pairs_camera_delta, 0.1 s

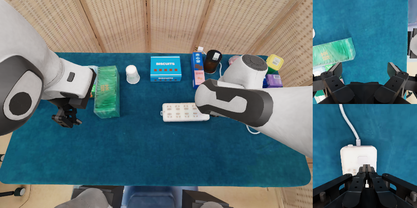R 229 25 707, -10 42 90, 2 91 -42, 1. L -228 12 479, -1 39 92, -13 91 -39, 85. Camera 754, 1 -38 -93

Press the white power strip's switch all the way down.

R: position x=-4 y=-1 z=+6 rotation rx=+0.0 ry=-0.8 rz=+0.1 grip=-1
